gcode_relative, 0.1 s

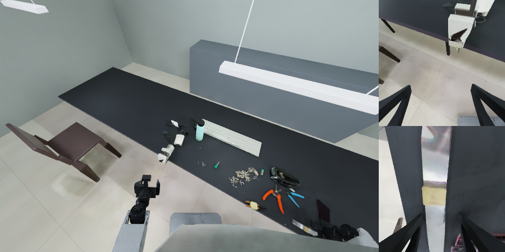R 88 -646 12, 0 1 -100, 89 -46 -1, 51. L 328 299 136, 78 7 -63, -1 -99 -13, 89. Base. Camera 158 61 916, 60 0 -80, 0 -100 0

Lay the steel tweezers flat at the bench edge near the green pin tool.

T1 G91 G1 X0.1 Y-0.1 Z0.3 A0.1 B0.1 C0.0 S51.2
